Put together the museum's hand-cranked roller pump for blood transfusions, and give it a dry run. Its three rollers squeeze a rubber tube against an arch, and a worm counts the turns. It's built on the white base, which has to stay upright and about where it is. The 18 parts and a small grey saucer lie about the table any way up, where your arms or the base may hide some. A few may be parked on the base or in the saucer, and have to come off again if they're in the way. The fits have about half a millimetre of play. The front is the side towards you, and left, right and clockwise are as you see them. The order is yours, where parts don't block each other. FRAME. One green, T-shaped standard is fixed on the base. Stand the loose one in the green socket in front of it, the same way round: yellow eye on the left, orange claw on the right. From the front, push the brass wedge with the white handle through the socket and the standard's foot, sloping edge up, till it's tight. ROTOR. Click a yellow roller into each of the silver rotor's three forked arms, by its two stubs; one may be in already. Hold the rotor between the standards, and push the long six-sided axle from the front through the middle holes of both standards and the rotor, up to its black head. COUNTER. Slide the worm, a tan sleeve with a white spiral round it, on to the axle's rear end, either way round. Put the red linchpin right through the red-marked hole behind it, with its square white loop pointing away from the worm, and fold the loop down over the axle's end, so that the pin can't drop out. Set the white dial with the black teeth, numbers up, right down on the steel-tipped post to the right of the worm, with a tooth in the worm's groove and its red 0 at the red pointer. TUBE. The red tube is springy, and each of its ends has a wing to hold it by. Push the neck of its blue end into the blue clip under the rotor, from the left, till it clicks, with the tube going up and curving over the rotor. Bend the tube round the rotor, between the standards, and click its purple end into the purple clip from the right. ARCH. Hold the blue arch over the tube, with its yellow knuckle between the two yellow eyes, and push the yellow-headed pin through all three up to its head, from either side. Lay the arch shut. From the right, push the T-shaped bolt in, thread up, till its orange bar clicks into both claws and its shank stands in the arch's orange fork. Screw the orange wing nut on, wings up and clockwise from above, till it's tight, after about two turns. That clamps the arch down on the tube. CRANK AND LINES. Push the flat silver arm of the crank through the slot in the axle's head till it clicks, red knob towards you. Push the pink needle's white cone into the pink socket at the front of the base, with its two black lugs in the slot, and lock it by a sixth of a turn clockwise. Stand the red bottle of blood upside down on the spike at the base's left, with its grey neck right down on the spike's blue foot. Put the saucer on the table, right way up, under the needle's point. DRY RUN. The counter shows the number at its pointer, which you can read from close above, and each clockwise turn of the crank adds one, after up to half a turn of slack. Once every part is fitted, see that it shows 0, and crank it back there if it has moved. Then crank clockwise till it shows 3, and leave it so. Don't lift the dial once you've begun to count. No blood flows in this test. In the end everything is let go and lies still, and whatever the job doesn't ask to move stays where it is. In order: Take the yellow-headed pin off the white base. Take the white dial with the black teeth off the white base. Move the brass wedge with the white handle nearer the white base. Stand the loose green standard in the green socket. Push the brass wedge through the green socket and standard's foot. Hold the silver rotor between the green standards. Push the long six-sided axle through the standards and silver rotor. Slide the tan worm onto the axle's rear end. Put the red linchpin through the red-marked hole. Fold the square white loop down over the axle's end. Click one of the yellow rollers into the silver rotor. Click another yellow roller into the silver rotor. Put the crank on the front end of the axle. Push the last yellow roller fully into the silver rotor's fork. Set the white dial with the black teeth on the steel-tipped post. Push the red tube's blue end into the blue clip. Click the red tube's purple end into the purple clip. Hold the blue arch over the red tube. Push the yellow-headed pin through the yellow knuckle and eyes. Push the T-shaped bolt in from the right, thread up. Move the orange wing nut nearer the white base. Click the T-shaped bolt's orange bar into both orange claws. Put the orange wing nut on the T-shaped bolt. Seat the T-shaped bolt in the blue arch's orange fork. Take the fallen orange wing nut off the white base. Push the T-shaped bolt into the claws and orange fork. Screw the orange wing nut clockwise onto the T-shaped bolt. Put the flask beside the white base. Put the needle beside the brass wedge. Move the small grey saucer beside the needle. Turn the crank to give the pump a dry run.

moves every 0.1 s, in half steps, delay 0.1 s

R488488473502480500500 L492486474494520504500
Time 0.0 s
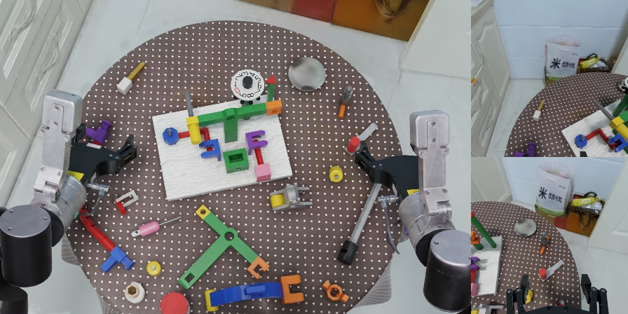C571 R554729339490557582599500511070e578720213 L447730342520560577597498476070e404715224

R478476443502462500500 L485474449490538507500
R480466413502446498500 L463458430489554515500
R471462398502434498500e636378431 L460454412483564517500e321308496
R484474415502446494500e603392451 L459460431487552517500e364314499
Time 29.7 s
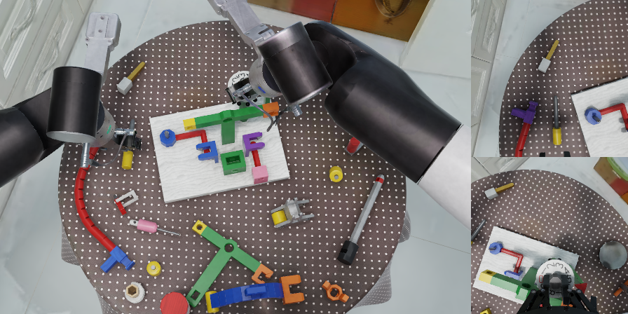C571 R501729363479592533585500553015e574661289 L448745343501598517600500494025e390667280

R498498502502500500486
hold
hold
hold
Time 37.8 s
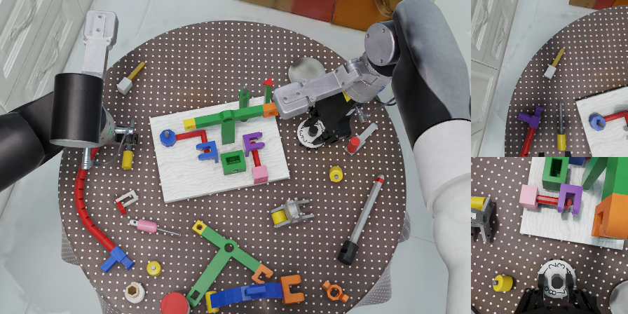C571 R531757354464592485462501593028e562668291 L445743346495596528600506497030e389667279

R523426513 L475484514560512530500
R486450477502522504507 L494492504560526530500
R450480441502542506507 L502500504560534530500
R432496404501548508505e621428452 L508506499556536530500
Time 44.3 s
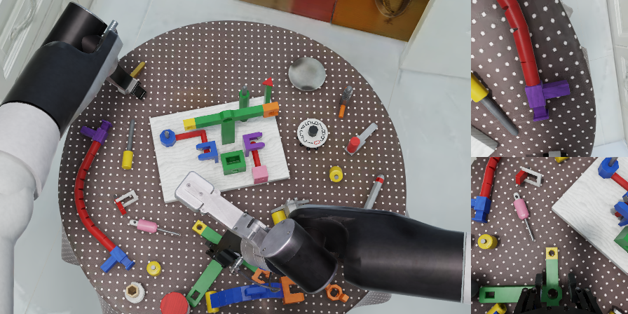C571 R490758310459587529558500582035e591674278 L447765378511598516415501553016e431668297

R490518499
R492516499
R492516501
R494518498
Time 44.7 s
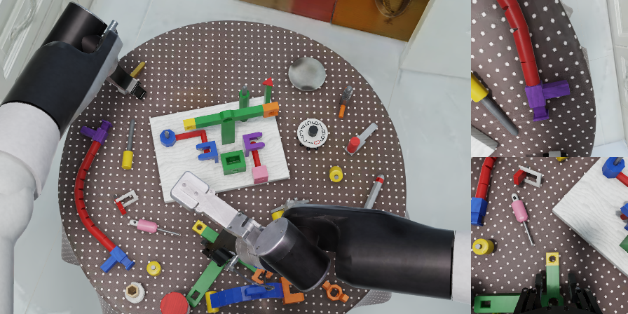C571 R488761311459587529558500582035e589676279 L447765378511598516415501553016e431668297

R492516499
R492516499
R494512498500498500465
R498508496498498500465
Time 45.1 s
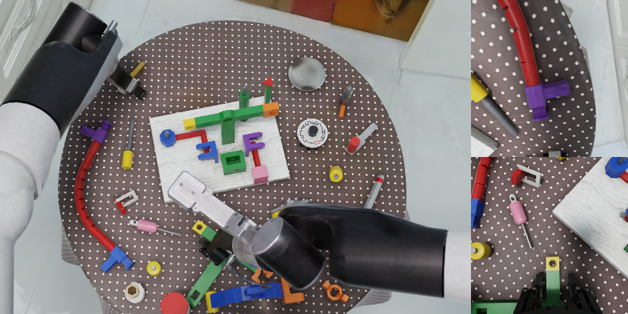C571 R487764312459587529557500582029e587677279 L447765378511598516415501553016e431668297

R500504494498500500477
R500504496500500500483
R500504496500500500483
R500504496498498500483
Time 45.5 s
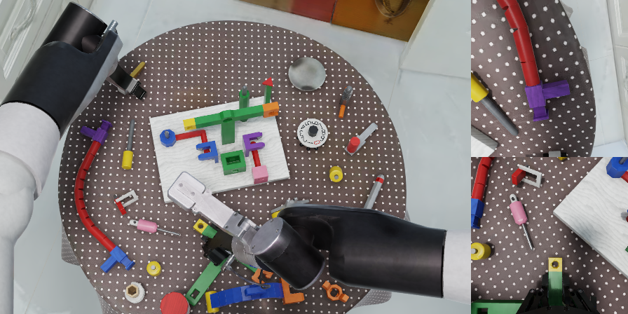C571 R487764312459586529557500582018e587677279 L447765378511598516415501553016e431668297

R500504496
R502504498
R502504498
R502504498
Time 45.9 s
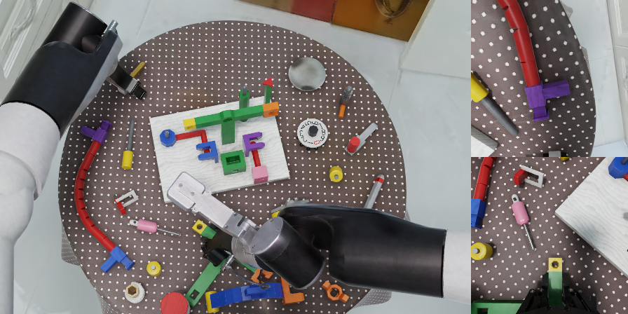C571 R487764311458586528557501582018e587677279 L447765378511598516415501553016e431668297

R502504498
R502504498
R502504498
R502504498
R507496512 L500478498
R510490525 L500454496
R514474537 L508432465510496495490
R511458541 L516430433519492491490
R505434544518496499490 L525426394523490484490e315436428
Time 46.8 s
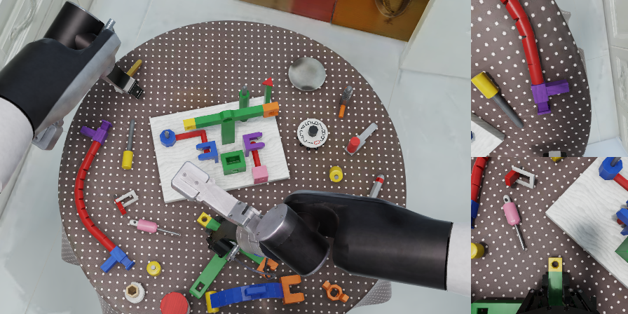C571 R489762315459587527556501583018e588674280 L446759375510598520414498552016e418659296

R503418542532490496490 L532420374527486482490e327456407
R496398534551480491490 L533422364529486480490e351474398
R494386534567472488490e520474493 L531426360527486482490e379488396
R490398525571468487490e517482491 L523446392519490487490
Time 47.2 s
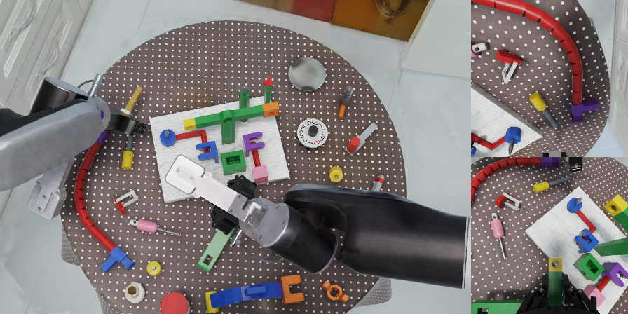C571 R490745324460579547547473584018e590667280 L451746353516591538410498543016e390651282

R492414527569470489490 L517466429513494489490
R493434522569470487490 L508482471508496495490
R496444526571472487490 L503494490
R495466522569472485490
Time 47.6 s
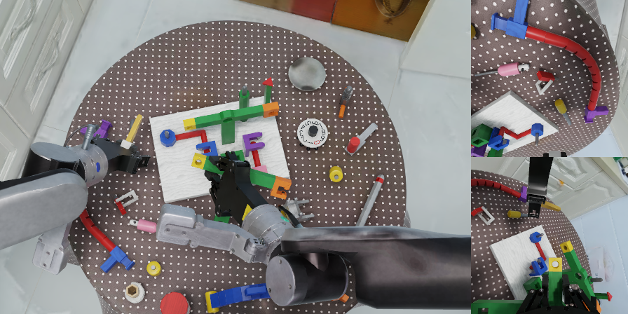C571 R489728331453550573525428565018e592664279 L453740340519587546408499539016e380651271

R493478522569470485490
R494498524569470485490e484522507
R494512526571470485490e480540505
R497526516551478489490
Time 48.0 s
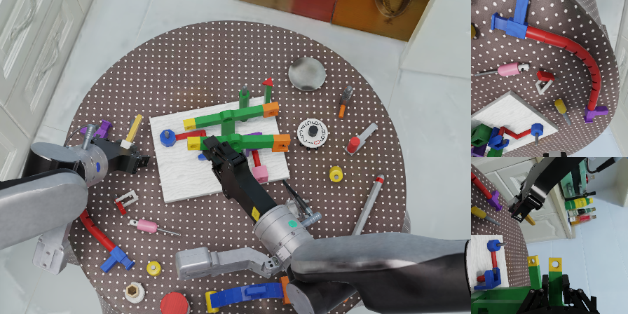C571 R487722336441518579507404528018e591663281 L453740340519587546408499539016e380651271

R499524510534486492490
R494508504518492497490
R496504500e502514496
R494496496e506510494
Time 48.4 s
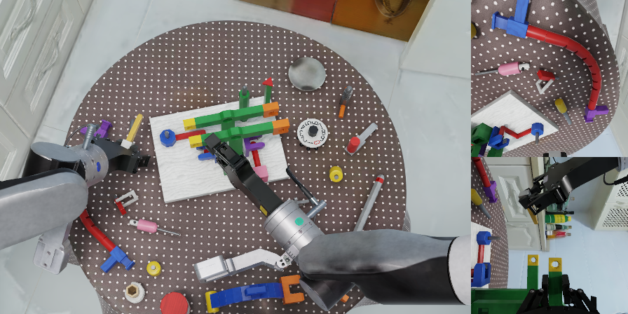C571 R487726338433501574499400500018e587669282 L454740340519586546408500539016e380651271

hold
hold
hold
hold
hold
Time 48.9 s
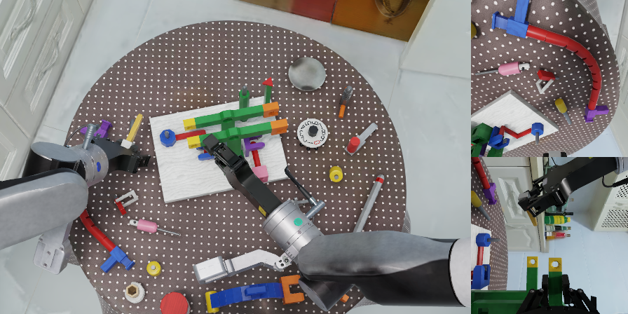C571 R487726338433500574499400500018e588670281 L454740340519586546408500539016e380651271

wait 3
R500502500
R500504500500502500490
R500508500
R500508500
R500508500e507518489
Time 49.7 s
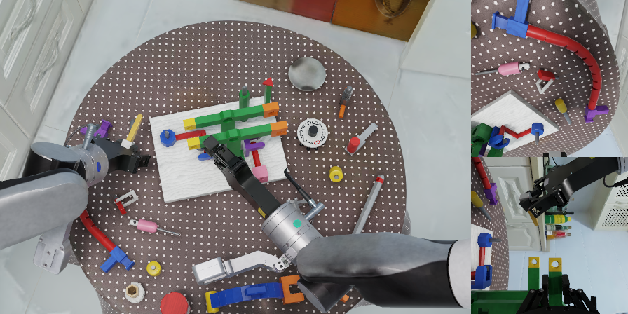C571 R487727338433501574499400500018e588671281 L454740340519586546408500539016e380651271

R498508500e509520487
R504512504
R502510502
R500512502
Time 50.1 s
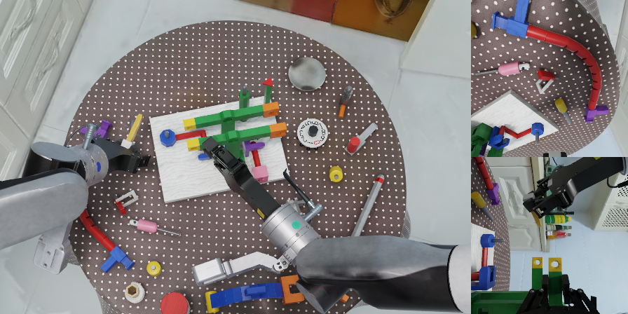C571 R487729338433500574499400500018e588674279 L454740340519586546408500539016e380651271

R500514500
R498514498
R498514498e503516492
R498514500e503518492
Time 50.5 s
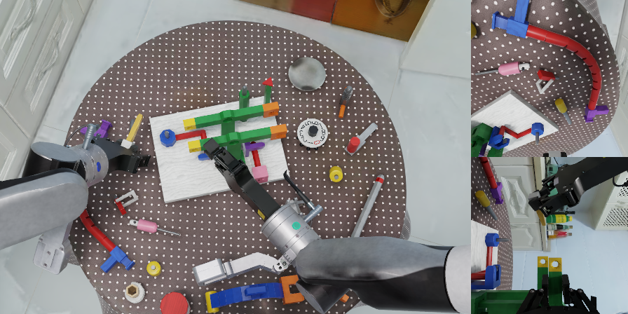C571 R487731338433500574499400500018e588676279 L454740340519586546408500539016e380651271

R500514500
R500514500
R500516500
R500516498
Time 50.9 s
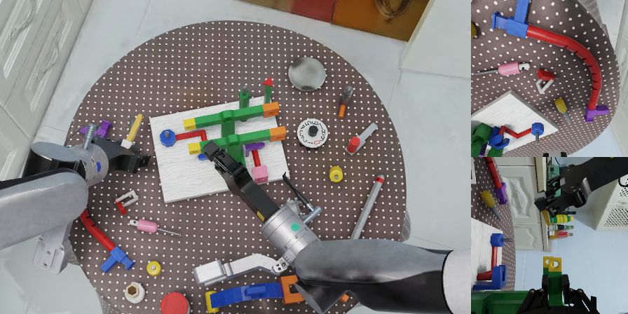C571 R487734338433500574500400500018e588678278 L454740340519586546408500539016e380651271

R500514498
R500514500
R500510500
R500504500
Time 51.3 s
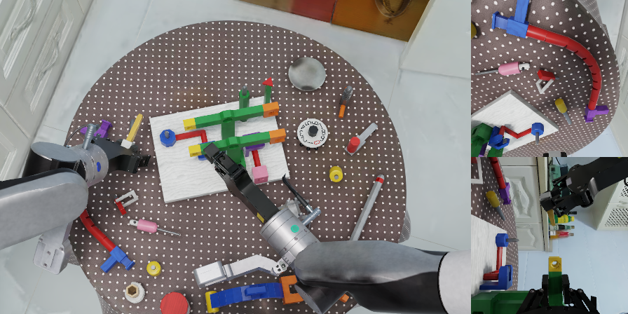C571 R487736338433500574500400500018e587680278 L454740340519586546408500539016e380651271

R500504500
R500504500
R500504500
R500504498
R500504498
R500504500
R500504500498500498515
R500504498498500498515
R500504498500500500513
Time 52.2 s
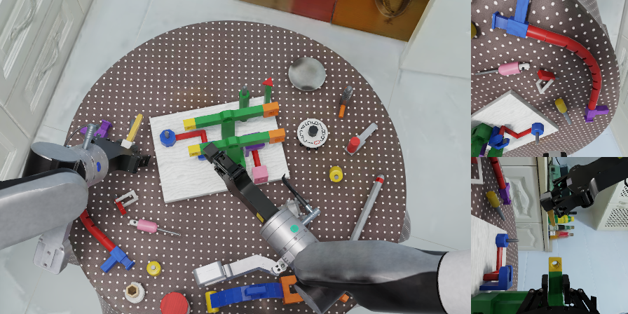C571 R487736338433501574499400500023e587680278 L454740340519586546408500539016e380651271

hold
hold
hold
hold
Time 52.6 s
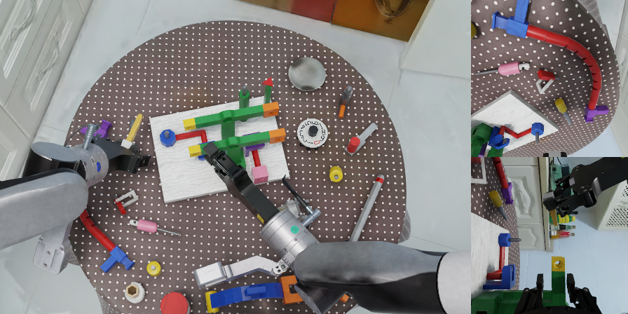C571 R487736338433501574499400500031e587680278 L454740340519586546408500539016e380651271

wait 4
R515498485
R532498468
R555500456488504505500
R569496453479508511500
R582484464460516525500 L523512480492480499490
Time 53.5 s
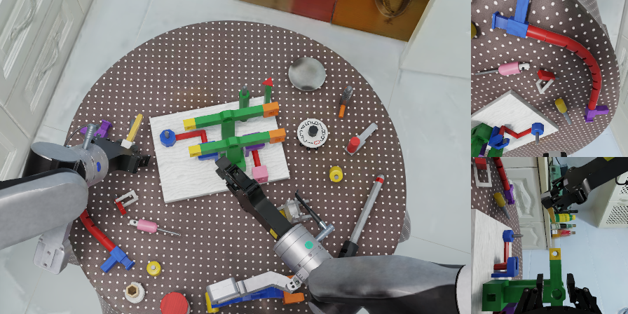C571 R493736331434502575503400505031e594678273 L454740340519586546408500539016e381652272

R591478478444524536500e589472418 L548524461486462497490
R593468484441526540500e590464406 L582538434482450495490
R595472482439526542500 L591546424478438497490
R593470480439526540500 L603550415474436496490
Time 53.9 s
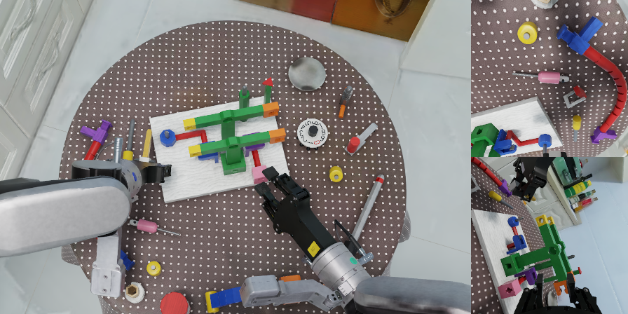C571 R510732325443518580531414541031e609672258 L463745332506591542400504506016e390656281

R593464482441526540500 L603548421476434496490
R593462484443526540500 L599548421478434495490e624542554
R593462486443526540500 L599548421478434495490e623536542
R593460486445526540500 L563548452486458499490
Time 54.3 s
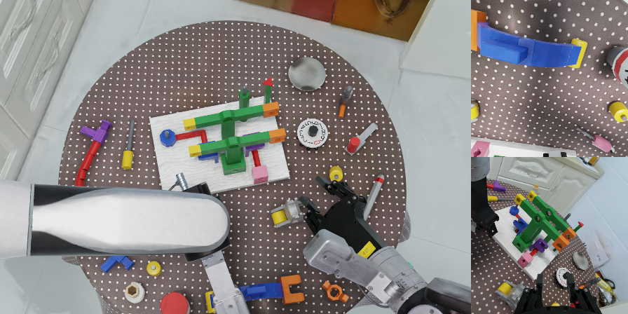C571 R528728320449540576561454565031e621660237 L482754316492597524411504455016e412666293

R593458486445528540500 L536550474492482499490
R576466491458522529500 L511542489496492500490e526502506
R554470498473516520500 L504530496e523484509
R528486500487508511500 L496512506
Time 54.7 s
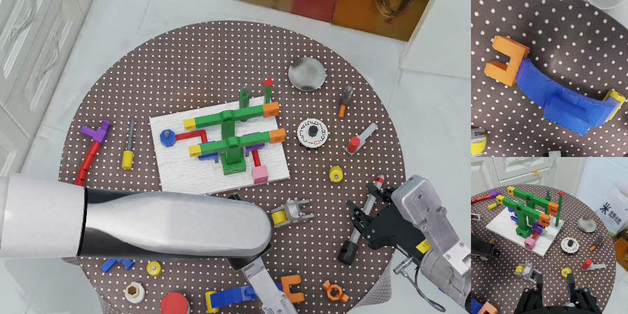C571 R543722316448554567577496563031e623654216 L489763310490598517418501443016e423670296

R512492503 L496504504
hold
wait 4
L498506500
L498508500
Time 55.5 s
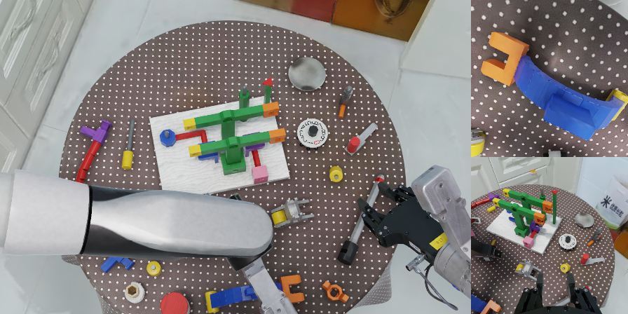C571 R545721316448554566579500561031e623654213 L489764311489598518418501443016e424669296

L500512500
L500512500e515476509
L500508498e515474509
L500500500500500500490
